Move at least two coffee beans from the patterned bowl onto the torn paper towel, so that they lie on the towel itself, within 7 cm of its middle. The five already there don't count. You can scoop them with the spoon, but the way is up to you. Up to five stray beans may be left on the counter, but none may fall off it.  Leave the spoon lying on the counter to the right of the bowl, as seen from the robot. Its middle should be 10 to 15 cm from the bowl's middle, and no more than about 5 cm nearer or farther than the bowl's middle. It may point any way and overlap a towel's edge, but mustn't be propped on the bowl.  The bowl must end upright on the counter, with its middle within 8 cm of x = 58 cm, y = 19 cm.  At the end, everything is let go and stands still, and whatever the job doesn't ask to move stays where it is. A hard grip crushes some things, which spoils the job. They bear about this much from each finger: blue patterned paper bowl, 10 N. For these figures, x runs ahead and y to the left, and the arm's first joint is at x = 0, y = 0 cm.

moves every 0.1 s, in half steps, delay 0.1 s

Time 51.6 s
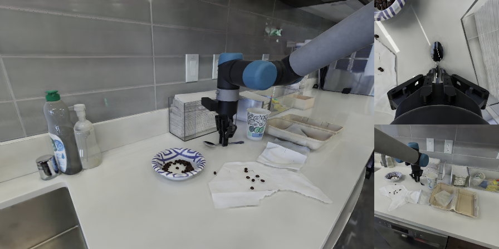C521 R535582405500600499476501597018

R500498500501500501486
R500498500500500500486
R501498499500500500487
R501498499500500500489
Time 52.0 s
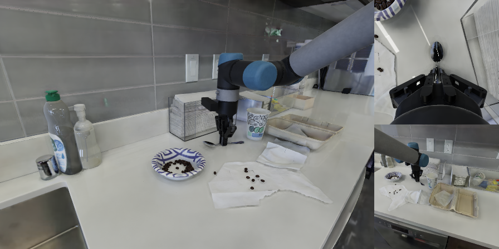C521 R535582406500600500476500597009

R501498499500500500493
R501498499500500500493
R500498500500500500493
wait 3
R488490492500506500493
R476480482500512500493
R470478474500520500493
R465476470500526500493
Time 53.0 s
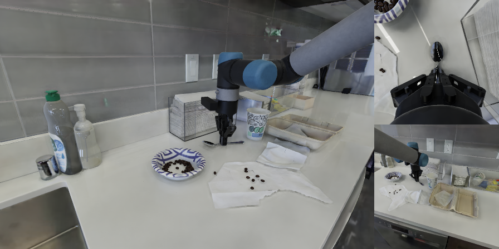C521 R534581404500600500478500598007

R462478467500530500493
R467482471500530500493
R467486471500532500493
R465488470501532501493
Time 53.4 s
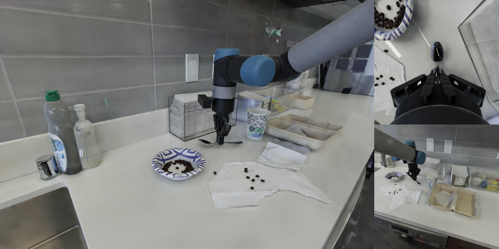C521 R531579401500600499489501599007

R465490467501534501493
R468492470501530501493
R467496468500532500493
R467498468500532500493
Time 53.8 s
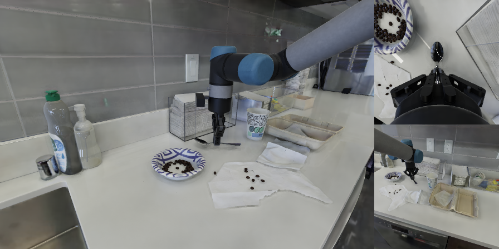C521 R527577397500600500503500600007

R467500465500534500493
R470500468500530500493
R468504467500532500493
R468506467500532500493
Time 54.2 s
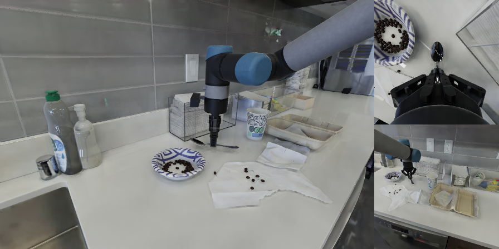C521 R523577394500600500516500599007

R467508465500534500493
R470508468500530500493
R472516471500524500493
R474524472500516500493
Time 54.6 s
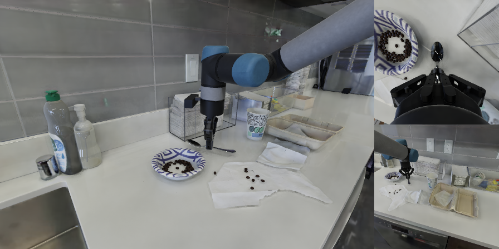C521 R520578390500600500529500596007

R478526479500510500493
R484526485
R490524490
R496520493
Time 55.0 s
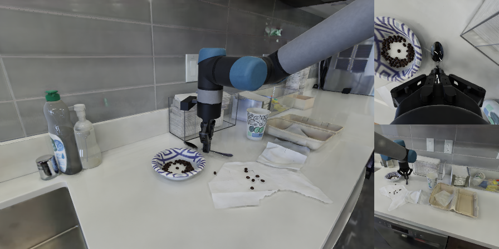C521 R517579387500600500534500594007

R497516494
R498514496499500499514
R498512496499500499507
R497512497499500499507
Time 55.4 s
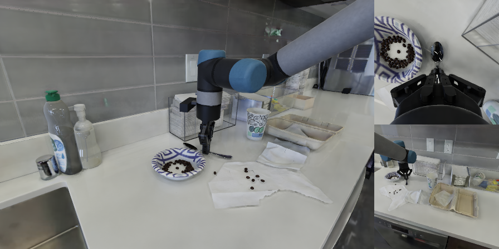C521 R517580387500600500535500594007

R499510499499500499507
R499506499
hold
hold
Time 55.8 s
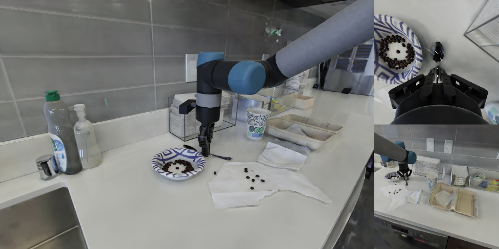C521 R517582387500600499535500594014

hold
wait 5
R501498501501500501508
R501498501501500501508
R501482501501500501508
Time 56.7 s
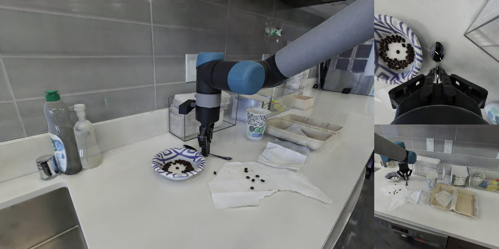C521 R517582387500600499535500594014

R501466501500500500508
R504440498
R508418497
R520396494500500500520
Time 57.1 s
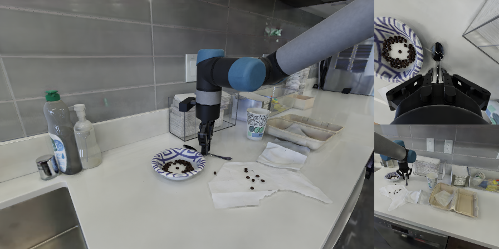C521 R517579387500600499534500594022

R531380491501500501520
R541378486501500501538
R548382485501500501538
R538410486500500500526
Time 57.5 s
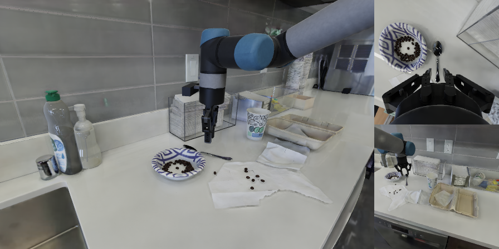C521 R520566385500600500534500594038

R528440491500500500518
R515464495500500500506
R508480500
R504488501
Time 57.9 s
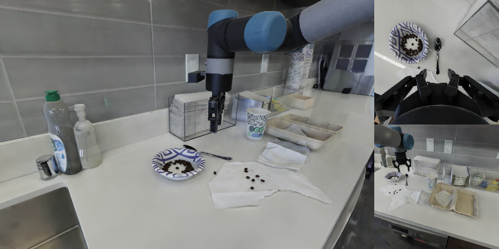C521 R523558384500600499534500594060

R503492503
R501494501
hold
hold
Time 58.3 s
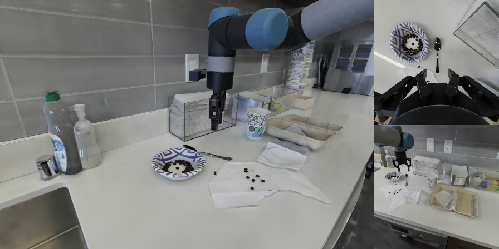C521 R524557384500600500534500594060

hold
hold
hold
hold
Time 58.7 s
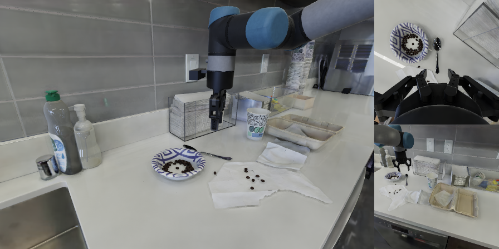C521 R524556384500600500534500594060

hold
hold
hold
hold
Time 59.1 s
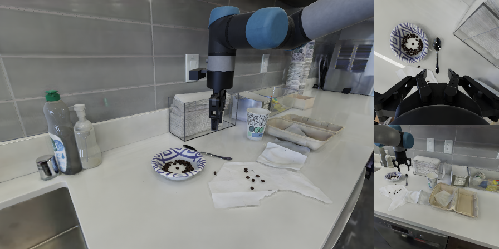C521 R524556384500600500534500594060

hold
hold
hold
hold
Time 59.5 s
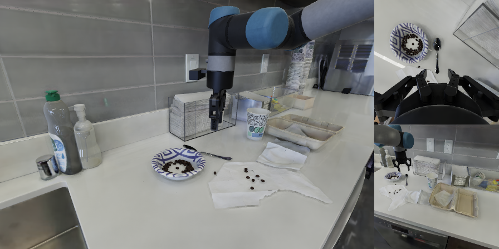C521 R524556384500600500534500594060

done
